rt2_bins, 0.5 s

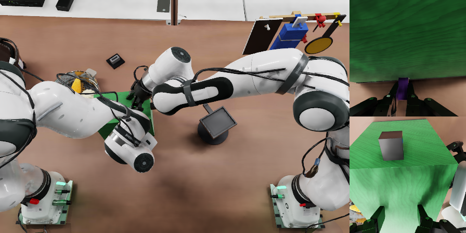R 308 182 215, -7 57 -82, -99 -12 0, 57. L 211 201 28, 49 31 -82, 11 -95 -30, 16. Camera -151 -7 1105, 42 0 -91, 2 -100 1

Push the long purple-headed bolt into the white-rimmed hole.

0 132 135 188 134 125 124 95 126 129 127 122 129 126 148
